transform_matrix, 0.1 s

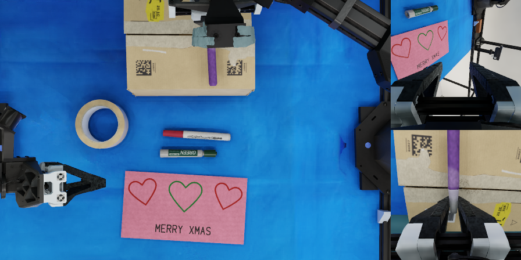R 225 -42 164, -25 4 -97, -7 100 6, 10. L -54 154 205, 2 -87 -49, -1 -49 87, 39. Camera 10 -4 851, 3 -2 -100, 0 -100 2
right matrix: -0.967 -0.066 -0.247 0.225 -0.078 0.996 0.039 -0.042 0.243 0.057 -0.968 0.164; gripper: 0.010
left matrix: 1.000 -0.011 0.016 -0.054 0.009 -0.486 -0.874 0.154 0.017 0.874 -0.486 0.205; gripper: 0.039

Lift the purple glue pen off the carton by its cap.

right matrix: -0.982 0.047 -0.180 0.213 0.021 0.989 0.145 -0.031 0.185 0.139 -0.973 0.180; gripper: 0.000
left matrix: 1.000 -0.009 0.016 -0.054 0.010 -0.485 -0.874 0.154 0.016 0.874 -0.485 0.206; gripper: 0.040
